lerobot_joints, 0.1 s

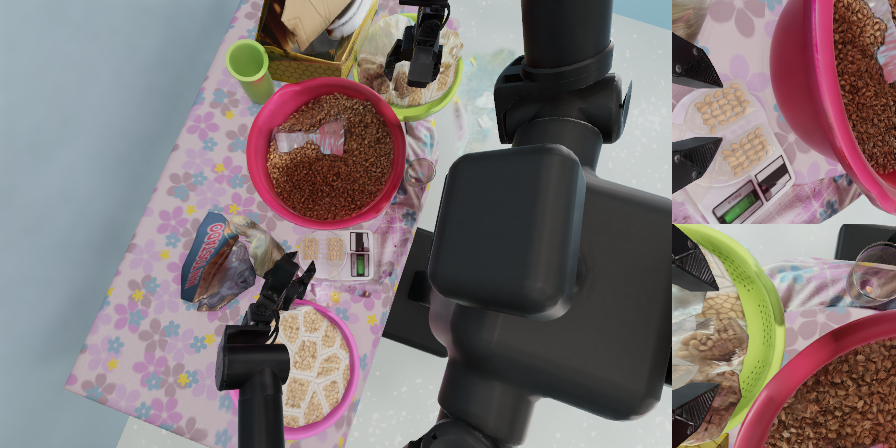R joints 34 -155 41 -124 -34 -15 -2, 212 -460 208, 0 0 -100, 98 19 0, 81. L joints 117 121 83 -112 28 16 -36, 314 80 123, -10 -61 -78, -99 17 -1, 45. Camera 216 84 1027, 5 -14 -99, -94 -34 0
{"right_j1.pos": 34.1, "right_j2.pos": -154.6, "right_j3.pos": 40.7, "right_j4.pos": -124.5, "right_j5.pos": -33.5, "right_j6.pos": -14.7, "right_j7.pos": -1.6, "right_grip.pos": 79, "left_j1.pos": 116.8, "left_j2.pos": 120.5, "left_j3.pos": 82.5, "left_j4.pos": -111.6, "left_j5.pos": 28.3, "left_j6.pos": 16.2, "left_j7.pos": -36.4, "left_grip.pos": 43}

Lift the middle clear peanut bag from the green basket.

{"right_j1.pos": 34.2, "right_j2.pos": -154.4, "right_j3.pos": 40.5, "right_j4.pos": -124.4, "right_j5.pos": -33.5, "right_j6.pos": -14.8, "right_j7.pos": -1.5, "right_grip.pos": 80, "left_j1.pos": 116.8, "left_j2.pos": 120.5, "left_j3.pos": 82.5, "left_j4.pos": -111.6, "left_j5.pos": 28.3, "left_j6.pos": 16.2, "left_j7.pos": -36.4, "left_grip.pos": 42}
